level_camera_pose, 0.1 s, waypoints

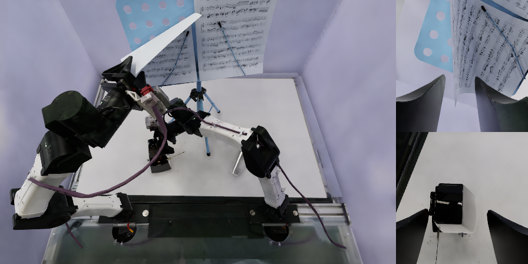R -174 801 414, -85 47 -23, -26 2 97, 82. L -147 360 387, 46 -14 88, 46 88 -10, 41. Camera 957, 0 86 51, 100 0 0
R457700353415547477474502597082 L463590347546486588546588490041

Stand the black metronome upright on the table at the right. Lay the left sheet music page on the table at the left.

R455701352415548478476502597081 L463590348547485587548587489036
